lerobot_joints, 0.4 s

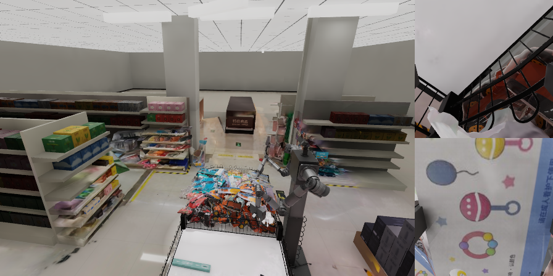R joints 101 -77 -39 -89 46 114 -12, 372 -485 186, 39 57 -72, -25 -69 -68, 71. L joints -117 -101 93 -106 11 136 -43, 446 414 262, -3 -1 -100, 68 -73 -1, 80. Camera 668 1935 1596, 14 -93 -34, -99 -15 0
{"right_j1.pos": 101.5, "right_j2.pos": -76.6, "right_j3.pos": -38.8, "right_j4.pos": -88.6, "right_j5.pos": 45.6, "right_j6.pos": 114.5, "right_j7.pos": -12.1, "right_grip.pos": 89, "left_j1.pos": -117.5, "left_j2.pos": -101.1, "left_j3.pos": 92.6, "left_j4.pos": -106.2, "left_j5.pos": 11.1, "left_j6.pos": 135.5, "left_j7.pos": -42.8, "left_grip.pos": 100}

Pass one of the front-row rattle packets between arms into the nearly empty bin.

{"right_j1.pos": 101.9, "right_j2.pos": -76.4, "right_j3.pos": -38.6, "right_j4.pos": -90.2, "right_j5.pos": 45.9, "right_j6.pos": 116.1, "right_j7.pos": -10.8, "right_grip.pos": 69, "left_j1.pos": -118.3, "left_j2.pos": -100.8, "left_j3.pos": 91.7, "left_j4.pos": -107.7, "left_j5.pos": 9.6, "left_j6.pos": 136.2, "left_j7.pos": -42.4, "left_grip.pos": 90}
